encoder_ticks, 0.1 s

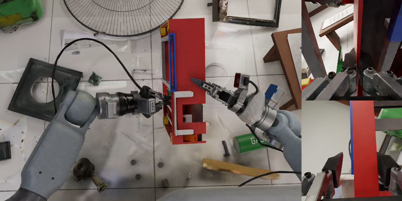R joints -65 55 3 81 82 -23 -59, 415 -57 368, 40 88 25, 46 5 -89, 46. L joints 58 -61 -4 -85 2 -27 54, 393 -27 264, 15 -95 -27, -90 -2 -44, 3. Camera 105 62 1183, 30 -1 -96, -2 -100 0
1312,2676,2087,2968,2983,1786,1373,46,2709,1355,2002,1077,2067,1737,2659,3

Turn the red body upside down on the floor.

1310,2674,2086,2969,2983,1785,1376,46,2709,1355,2002,1077,2066,1737,2659,0
